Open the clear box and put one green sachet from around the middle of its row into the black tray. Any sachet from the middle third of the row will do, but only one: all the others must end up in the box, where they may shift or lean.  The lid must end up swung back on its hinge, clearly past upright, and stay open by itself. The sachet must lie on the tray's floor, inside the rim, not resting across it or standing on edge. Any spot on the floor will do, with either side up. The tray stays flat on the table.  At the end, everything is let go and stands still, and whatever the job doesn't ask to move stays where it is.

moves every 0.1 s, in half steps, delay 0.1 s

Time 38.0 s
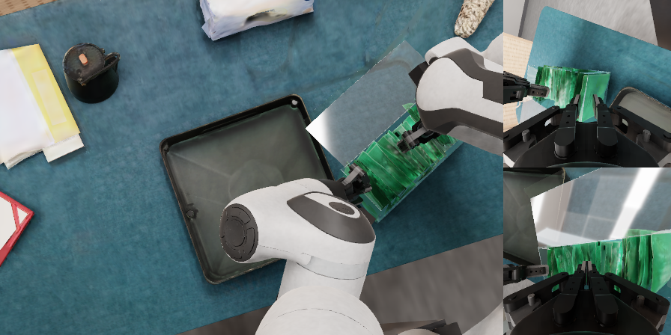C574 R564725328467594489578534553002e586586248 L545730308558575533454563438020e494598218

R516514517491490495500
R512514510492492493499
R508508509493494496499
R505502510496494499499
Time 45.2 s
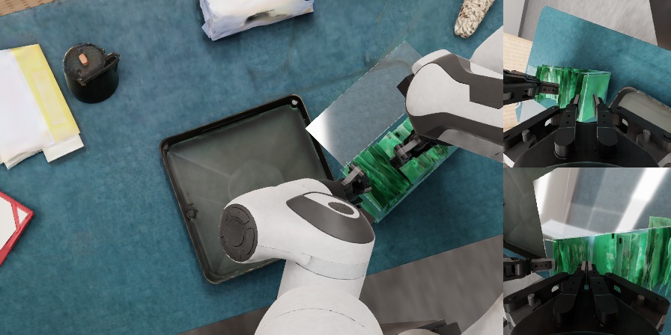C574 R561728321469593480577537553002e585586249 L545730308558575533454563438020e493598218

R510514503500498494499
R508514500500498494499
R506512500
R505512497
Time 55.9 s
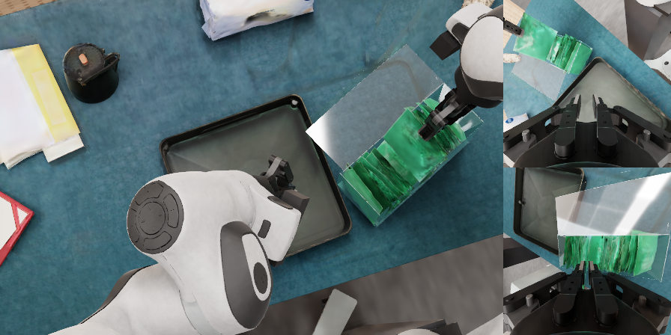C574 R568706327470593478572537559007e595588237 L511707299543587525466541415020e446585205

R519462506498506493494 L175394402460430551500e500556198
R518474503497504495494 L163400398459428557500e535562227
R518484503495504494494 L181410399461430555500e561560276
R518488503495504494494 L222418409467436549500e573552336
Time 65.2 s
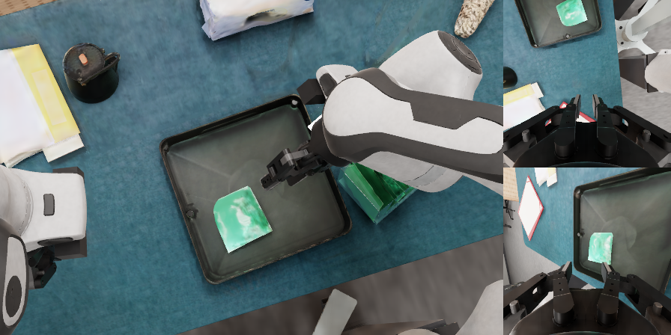C574 R510712308443578475572562531047e594588245 L438681278500600500512500401020e452593162

hold
hold
hold
hold
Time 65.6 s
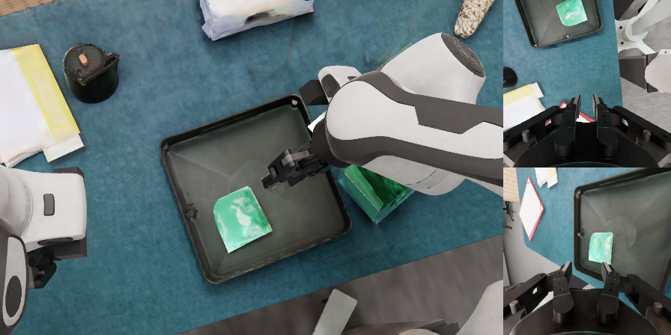C574 R510711307442578476572563530047e595588245 L438681278500600500512500401020e452593162

hold
hold
hold
hold
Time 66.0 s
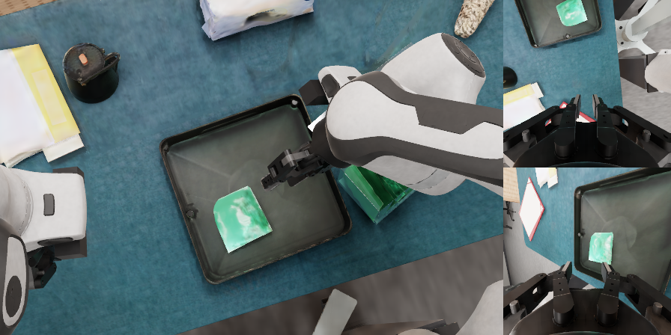C574 R510711307442578476572563530047e595588245 L438681278500600500512500401020e452593162

hold
hold
hold
hold
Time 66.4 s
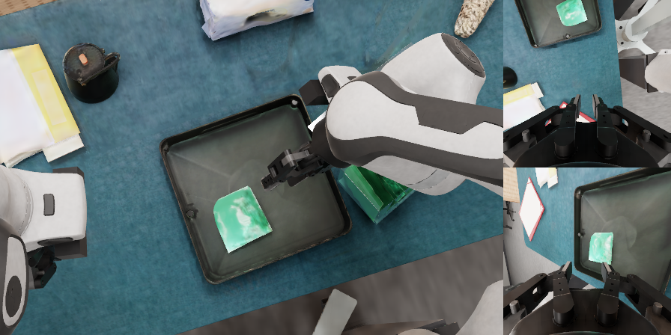C574 R510711307442578476572563530047e595588245 L438681278500600500512500401020e452593162

hold
hold
hold
hold
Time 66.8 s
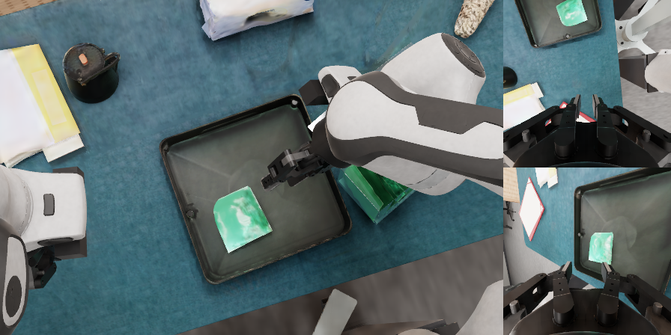C574 R510711307442578476572563530047e595588245 L438681278500600500512500401020e452593162

done
